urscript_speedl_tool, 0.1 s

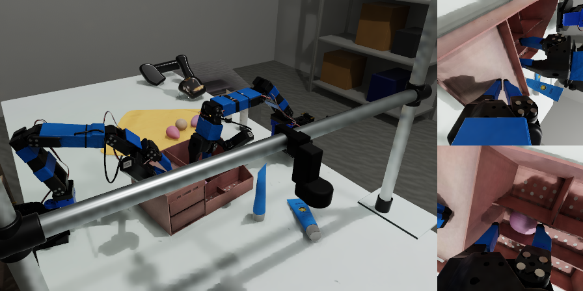R -54 475 698, -27 94 -20, 50 31 81, 46. L -108 439 645, 68 71 20, 68 -71 19, 6. Camera 554, 0 51 86, 100 0 0

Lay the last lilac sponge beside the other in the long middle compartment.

speedl(in_tool([0.079, 0.040, -0.160, 0.08, 0.11, 0.21]), a=5) # right
rq_move(149) # right
speedl(in_tool([-0.001, 0.004, 0.004, 0.00, 0.00, 0.00]), a=5) # left
rq_move(243) # left
